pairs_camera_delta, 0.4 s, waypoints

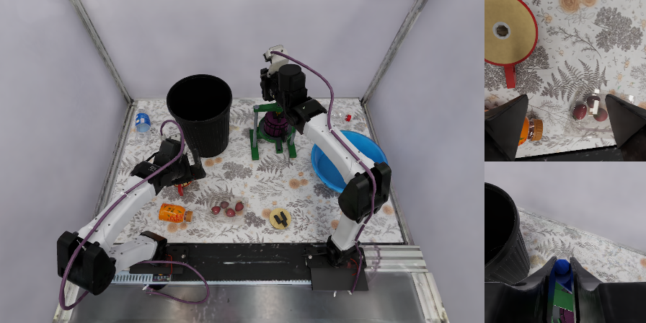R 73 -260 860, -36 -67 65, 92 -35 16, 17. L -181 49 919, 16 -9 98, 95 -24 -18, 88. Camera 961, -1 -51 -86

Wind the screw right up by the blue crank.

R: position x=+7 y=+27 z=-17 rotation rx=-1.9 ry=-0.4 rz=+1.5 grip=-17 | L: position x=+0 y=+0 z=+0
